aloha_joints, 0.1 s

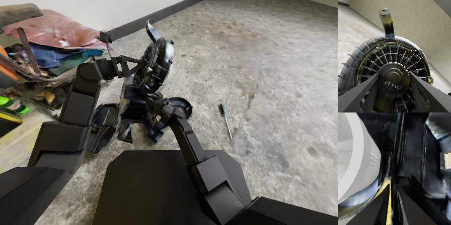R joints -2 -11 22 -89 -120 -10 41, 491 130 407, 44 81 39, -33 54 -77, 16. L joints 24 -28 -11 95 86 -23 -56, 579 136 507, 40 -91 -9, -76 -38 53, 65. Torso joints 328. Base. Camera 218 25 751, 50 0 -87, -1 -100 0
[0.418, -0.489, -0.195, 1.665, 1.509, -0.405, -0.974, 0.65, -0.039, -0.190, 0.382, -1.553, -2.099, -0.172, 0.723, 0.16, 0.328, 0.000, 0.000, 0.000]

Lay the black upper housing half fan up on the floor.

[0.418, -0.489, -0.195, 1.665, 1.509, -0.405, -0.974, 0.23, -0.043, -0.190, 0.382, -1.548, -2.099, -0.171, 0.723, 0.16, 0.328, 0.000, 0.000, 0.000]
